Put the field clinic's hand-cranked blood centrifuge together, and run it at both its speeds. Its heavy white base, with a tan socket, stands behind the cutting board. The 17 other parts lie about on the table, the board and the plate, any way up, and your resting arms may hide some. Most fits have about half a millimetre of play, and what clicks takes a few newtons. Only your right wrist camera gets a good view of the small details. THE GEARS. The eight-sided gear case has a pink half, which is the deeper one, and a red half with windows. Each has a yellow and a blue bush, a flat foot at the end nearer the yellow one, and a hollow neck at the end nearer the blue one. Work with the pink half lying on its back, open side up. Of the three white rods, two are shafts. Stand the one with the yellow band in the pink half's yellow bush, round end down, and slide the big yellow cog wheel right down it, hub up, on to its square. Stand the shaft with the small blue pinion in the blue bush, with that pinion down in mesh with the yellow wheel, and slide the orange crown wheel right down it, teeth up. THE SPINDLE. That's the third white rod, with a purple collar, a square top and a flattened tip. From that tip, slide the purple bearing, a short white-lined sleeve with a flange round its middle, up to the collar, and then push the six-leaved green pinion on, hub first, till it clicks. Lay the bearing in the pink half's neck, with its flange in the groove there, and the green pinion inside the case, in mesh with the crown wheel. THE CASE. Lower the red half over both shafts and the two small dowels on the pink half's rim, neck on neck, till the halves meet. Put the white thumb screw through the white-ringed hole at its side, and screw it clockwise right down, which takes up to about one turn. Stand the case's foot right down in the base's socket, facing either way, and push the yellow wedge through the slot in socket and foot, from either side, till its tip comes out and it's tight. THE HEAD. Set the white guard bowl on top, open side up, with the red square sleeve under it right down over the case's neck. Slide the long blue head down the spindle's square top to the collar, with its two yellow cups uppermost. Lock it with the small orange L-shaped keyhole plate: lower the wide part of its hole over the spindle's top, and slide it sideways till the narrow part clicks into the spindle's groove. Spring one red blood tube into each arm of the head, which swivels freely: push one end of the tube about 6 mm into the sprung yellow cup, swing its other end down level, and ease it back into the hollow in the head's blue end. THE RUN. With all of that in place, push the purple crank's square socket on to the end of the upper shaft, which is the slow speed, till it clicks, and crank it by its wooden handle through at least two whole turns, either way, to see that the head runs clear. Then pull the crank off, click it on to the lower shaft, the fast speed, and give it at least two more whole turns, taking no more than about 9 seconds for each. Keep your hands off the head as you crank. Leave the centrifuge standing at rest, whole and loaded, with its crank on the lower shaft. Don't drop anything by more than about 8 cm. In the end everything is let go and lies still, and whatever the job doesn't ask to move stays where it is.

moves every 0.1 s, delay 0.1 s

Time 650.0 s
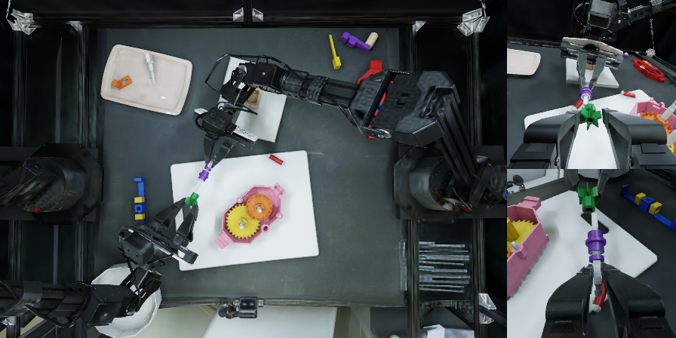C588 R476659256458533416412505546006 L467650237548528583413526541023

L498500502
L498501502
L498501502
L498501502
L498501502
L498501502
L498501502
L499501501
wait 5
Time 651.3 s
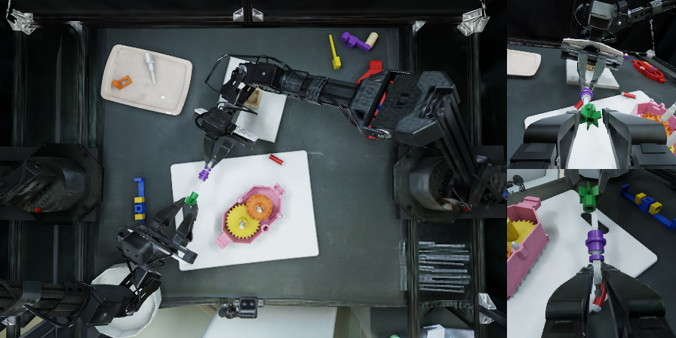C588 R476659256458533416412505546006 L466650238547528584413526541023

L499501502
L499502502
L499502502500499501490
L499502503
L499502502
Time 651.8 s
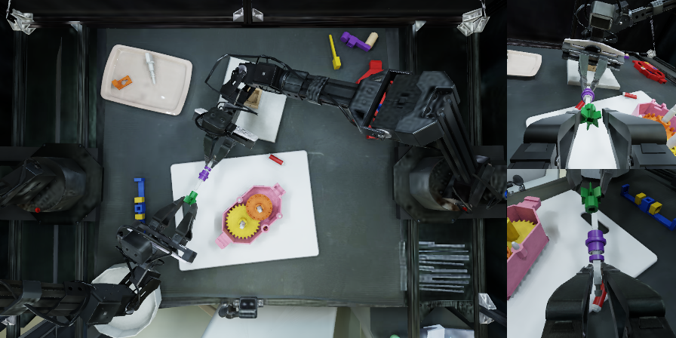C588 R476659256457533416412505546006 L466650238547527584412525541023

L500502502
L500502502
L500502502
L500502502
L500502502
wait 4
L501499501
L501498502
L501498502500499500490
